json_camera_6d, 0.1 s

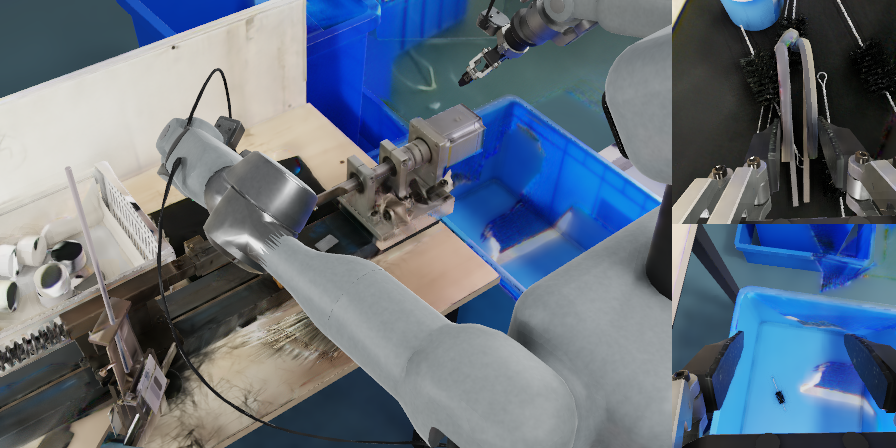R 267 -286 1558, -37 29 88, 73 -50 47, 74. L -152 -8 1474, 20 37 91, 88 35 -33, 27. Camera 1077, 0 -69 -72
{"right": {"position": [0.267, -0.286, 1.558], "rotation": [-0.576, -0.817, 0.033, 0.731, -0.497, 0.468], "gripper": 0.074}, "left": {"position": [-0.152, -0.008, 1.474], "rotation": [0.438, -0.861, 0.258, 0.877, 0.347, -0.332], "gripper": 0.027}}

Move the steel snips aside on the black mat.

{"right": {"position": [0.267, -0.286, 1.558], "rotation": [-0.576, -0.817, 0.034, 0.731, -0.496, 0.468], "gripper": 0.075}, "left": {"position": [-0.153, -0.025, 1.458], "rotation": [0.439, -0.861, 0.259, 0.877, 0.347, -0.332], "gripper": 0.000}}
